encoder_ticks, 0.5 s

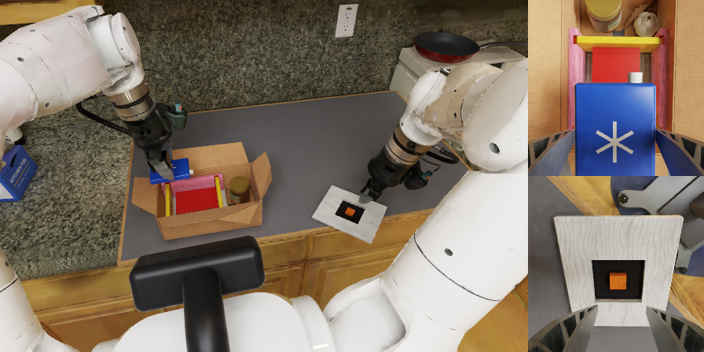R joints 80 -65 -116 -99 -86 -8 -57, 377 -370 148, 18 19 -96, -74 67 0, 41. L joints -54 -80 59 -70 -79 23 -78, 465 69 228, 0 -18 -98, -100 -3 0, 60. Camera -118 -31 735, 71 -14 -69, -19 -98 0
2955,1306,724,916,1071,1953,1400,41,1431,1141,2715,1255,1149,2313,1165,60

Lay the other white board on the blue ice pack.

2939,1314,730,911,1073,1956,1425,40,1442,1124,2705,1252,1144,2315,1183,19
